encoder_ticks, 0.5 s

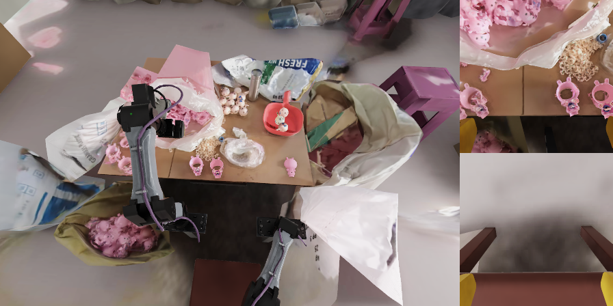R joints 153 160 122 -47 -3 -26, -460 12 273, -8 -1 -100, 2 100 -1, 88. L joints 13 77 98 -84 5 12, 271 264 717, 47 2 -88, 1 -100 -1, 93. Camera -156 12 1336, 49 1 -87, 6 -100 2
3789,3871,3433,1509,2018,1755,88,2200,2919,3159,1096,2108,2180,93

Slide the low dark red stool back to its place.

3788,3957,3402,1684,1994,1755,90,2200,2919,3159,1096,2108,2180,93
